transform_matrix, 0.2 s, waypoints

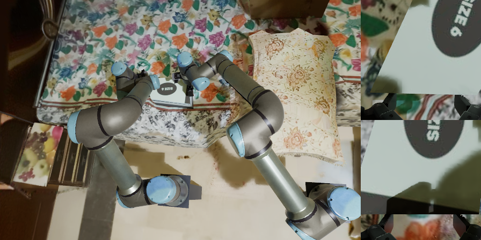R 585 301 89, -2 11 -99, 99 12 -1, 88. L 579 579 92, 4 -11 -99, -92 -40 0, 87. Camera -6 -6 1372, 28 26 -92, 7 -97 -25
right matrix: -0.120 0.992 -0.024 0.585 0.987 0.122 0.108 0.301 0.110 -0.011 -0.994 0.089; gripper: 0.088
left matrix: 0.393 -0.918 0.044 0.579 -0.912 -0.396 -0.106 0.579 0.115 0.002 -0.993 0.092; gripper: 0.087

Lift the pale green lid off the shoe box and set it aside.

right matrix: -0.121 0.992 -0.021 0.585 0.986 0.123 0.116 0.304 0.118 -0.007 -0.993 0.110
left matrix: 0.390 -0.920 0.048 0.580 -0.913 -0.393 -0.111 0.575 0.121 -0.001 -0.993 0.110; gripper: 0.088
